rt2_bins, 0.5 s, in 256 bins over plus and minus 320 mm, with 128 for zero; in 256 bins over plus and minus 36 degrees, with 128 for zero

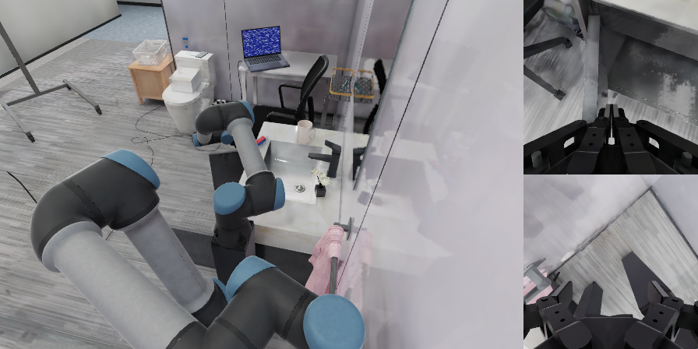R 324 -245 878, -1 0 -100, -64 -77 1, 85. L -183 1031 339, 46 20 -86, 40 -92 0, 1. Camera 269 -397 1557, -16 70 -69, 97 23 0

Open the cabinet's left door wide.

0 128 128 128 128 128 128 0 121 137 128 128 127 148 255
